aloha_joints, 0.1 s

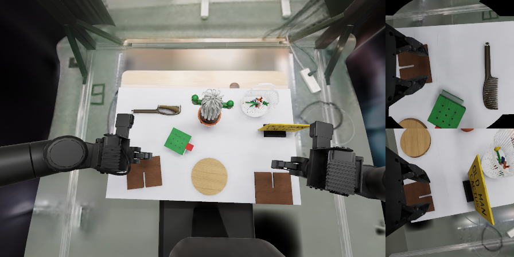R joints 5 -75 53 -130 -114 12 -57, 136 -268 100, 0 1 -100, -21 -98 -1, 59. L joints -44 71 -103 -118 113 16 50, 165 272 59, 0 0 -100, 0 -100 0, 60. Camera 152 43 729, 19 4 -98, 3 -100 -3
[-0.775, 1.240, -1.797, -2.067, 1.974, 0.288, 0.872, 0.55, 0.088, -1.315, 0.920, -2.263, -1.996, 0.209, -1.001, 0.55]

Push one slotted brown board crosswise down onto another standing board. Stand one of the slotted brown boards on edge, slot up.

[-0.775, 1.240, -1.797, -2.067, 1.975, 0.288, 0.873, 0.55, 0.079, -1.232, 0.984, -2.175, -1.826, 0.336, -0.960, 0.56]
